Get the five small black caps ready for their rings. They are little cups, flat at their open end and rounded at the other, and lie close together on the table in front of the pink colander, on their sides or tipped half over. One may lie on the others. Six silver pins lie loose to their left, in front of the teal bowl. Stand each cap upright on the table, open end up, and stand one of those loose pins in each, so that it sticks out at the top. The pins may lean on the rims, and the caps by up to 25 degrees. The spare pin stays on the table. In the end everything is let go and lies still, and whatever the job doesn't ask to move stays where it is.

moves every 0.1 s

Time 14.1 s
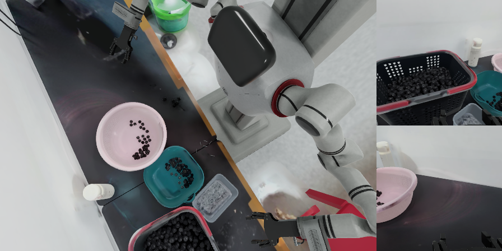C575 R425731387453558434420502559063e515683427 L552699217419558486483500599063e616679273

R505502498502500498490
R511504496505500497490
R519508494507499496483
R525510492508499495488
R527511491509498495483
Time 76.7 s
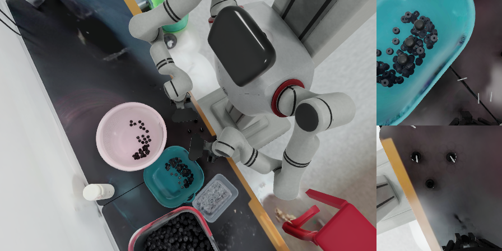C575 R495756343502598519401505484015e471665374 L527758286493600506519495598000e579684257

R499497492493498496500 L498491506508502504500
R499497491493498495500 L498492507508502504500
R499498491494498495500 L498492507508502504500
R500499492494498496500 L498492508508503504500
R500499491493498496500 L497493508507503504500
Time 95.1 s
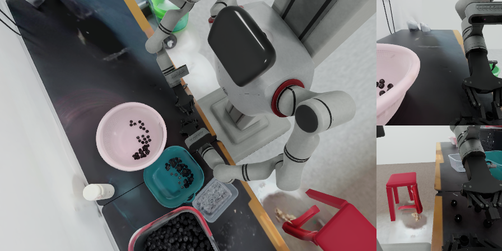C575 R506760333545550426414500448022e498682421 L496755323452547574584500555000e581688264

R498495503 L501507499
R496492506 L501506499
R496489507 L501505499
R496491507 L500502500500500499514e497498495
R497495507 L500501500500500499508e498497494
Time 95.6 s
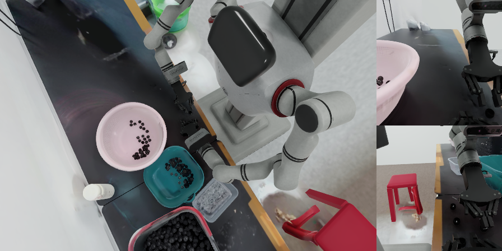C575 R505756335545550426414500448022e497680424 L496756323452547574584499555006e580688264

R497496505 L500501498499500500505
R497496505 L501502497
R497496505 L501500498
R498497505 L502498497
R498497504 L503495496
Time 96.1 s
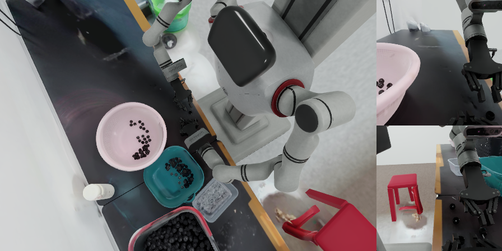C575 R504754336545550426414500448022e497679426 L496755323452547574584500555008e580687263

R498498504 L504494494
R497498504 L508497491498499497500
R498498504 L511501488496498495500
R498498504 L513503487495498494500
R498499504 L513504488494498493500
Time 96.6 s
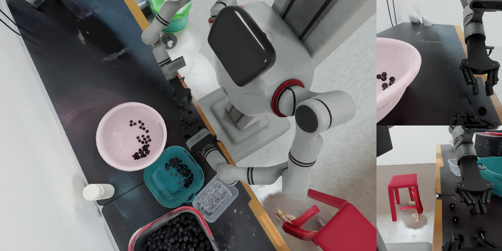C575 R503753338545550426414500448022e497678427 L500753319454553571582495557008e585684257

R498499504 L512504488494498493500
R498499504 L512504488494497493500
R498499504 L512504487494497493500
R498499503 L512504488493498493500
R498500503 L511504488493497493500
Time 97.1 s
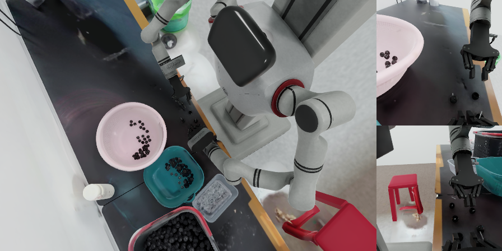C575 R502752339545550426414500448022e497677427 L505754315458564564577488562008e587678250

R498500503 L511503488494498494500
R498500503 L512504488494498494500
R498500503 L512504488493497494500
R498500503 L512504489493497494500
R498500503 L511504489494498494500
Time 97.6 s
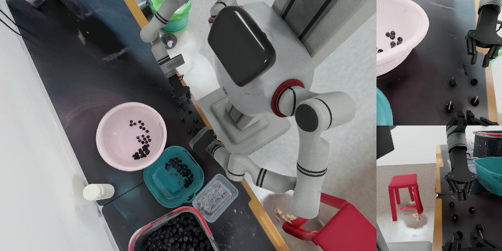C575 R502752340545550426414500448022e497677428 L512755310464576554571485569008e588673245

R498500503 L513505490494498494500
R498500503 L513505489494497494500
R498500503 L513504490494497494500
R498500503 L513504489493496493500
R498500503 L511503490493496494500
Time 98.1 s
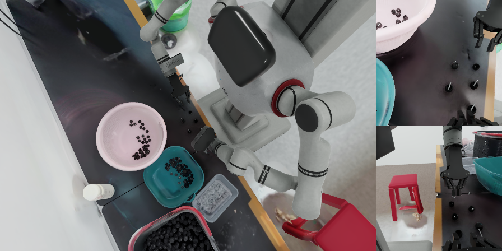C575 R501752341545550426414500448022e497677428 L518756305470585543564484575008e588673245

R498500503 L509503492494497494500
R498500503 L507503494494496494500
R498500503 L506502495494496494500
R498500503 L505501496494497495500
R498500503 L504501495494497495500
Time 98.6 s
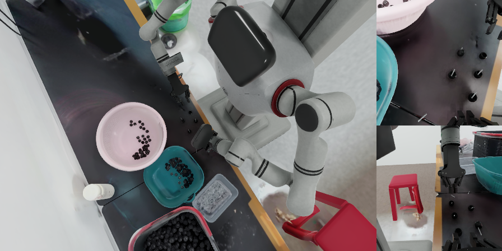C575 R501752342545550426414500448022e496676428 L522758303477592532556485582008e585676247

R498500503 L503501497494496495500
R498500503 L503501497494496495500
R498500503 L503501497494496495500
R498500503 L504502497493496495500
R498500502 L503501498493496495500
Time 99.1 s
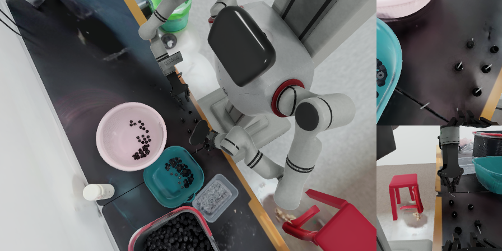C575 R500752343545550426414501448022e496676428 L523758301484597520546489588008e578679251

R498500502 L503500498494496495500
R498500503 L503501497494496495500
R498500503 L504501496493496495500
R498500503 L503501496493496495500
R498500503 L503501497493496496500
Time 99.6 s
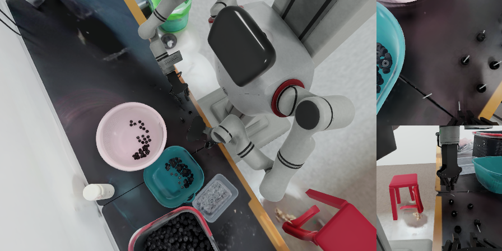C575 R500752344545550426414500448022e496676428 L525758299492599508538496592008e569682256

R498499503 L503501497494496497500
R498499502 L504501497495497497500
R499499502 L502501497497498498500
hold
hold
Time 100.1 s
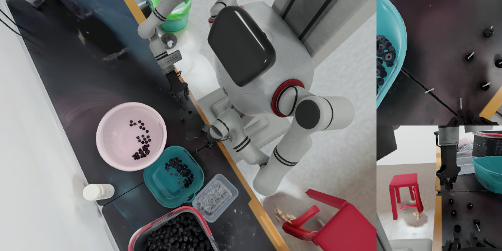C575 R499751344545550426414500448022e496676429 L526759299495600502534499594008e566683259

hold
R499500498498497504500
R499501496496495509500
R500501492496493513500
R500502490495491514500
R500502490495490515500
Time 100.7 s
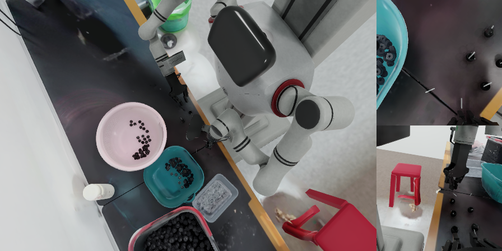C575 R499752341544553428423480439022e496676429 L526759299495600502534500594008e566683259

R500502489495491515500
R500501489495491515500
R500502490496491514500
R500502490495490514500
R501502489495489514500
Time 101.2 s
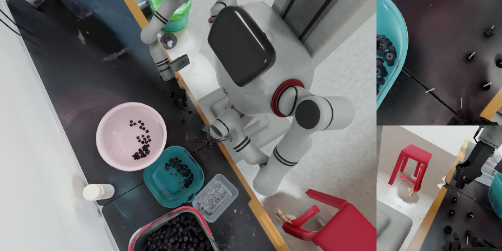C575 R498752336541558430444455430022e496677428 L526759299495600502534500594008e566683259

R501501489496489514500
R500501488495489515500
R500502490495489515500
R501501492496489514500
R501501493496489514500
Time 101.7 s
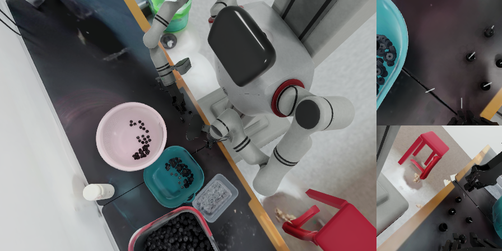C575 R498753331538563433473438426022e495677426 L526759299495600502534500594008e566683259

R500501494496489514500
R500501494496489514500
R500501493496488514500
R501501495496488513500
R501500495496488513500
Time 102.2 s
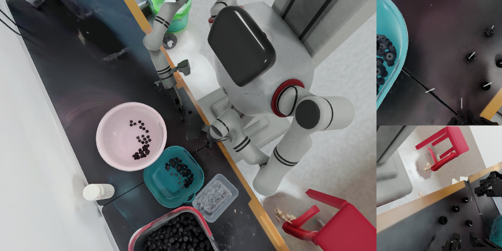C575 R498753329536568436506430429022e494677425 L526759299495600502534500594008e566683259

R501501496496488513500
R500501496496488514500
R500501497497488513500
R500501497497487513500
R499501498497487514500
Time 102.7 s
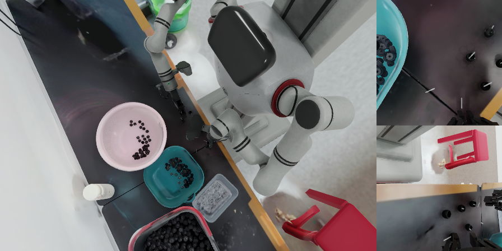C575 R498753327534571438535430438022e492677424 L526759299495600502534500594008e566683259

R499501498497488513500e500501498
R499501498497487513500e499501497
R500501497497487513500
R501500497497487512500
R500501498497487512500
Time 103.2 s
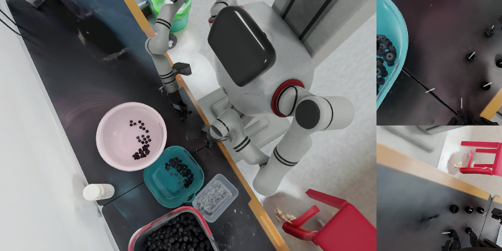C575 R498754326530576442566439456022e491677423 L526759299495600502534500594008e566683259

R499501498497486513500
R499501498498486513500
R499500498498486512500
R499500498498486512500
R499501498498486512500
